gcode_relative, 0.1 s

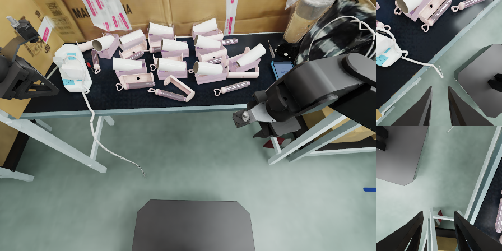R 423 -137 108, 7 21 -98, 93 33 14, 42. L 479 356 181, 33 -27 -90, -64 -77 0, 22. Base. Camera 217 24 484, 48 1 -88, 2 -100 0

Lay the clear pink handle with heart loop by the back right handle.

T1 G91 G1 X0.0 Y0.0 Z0.0 A0.0 B0.0 C0.0 S41.1
T2 G91 G1 X0.0 Y0.0 Z0.0 A0.0 B0.0 C0.0 S20.5
M100 (base) 4.9 -0.6 0.0
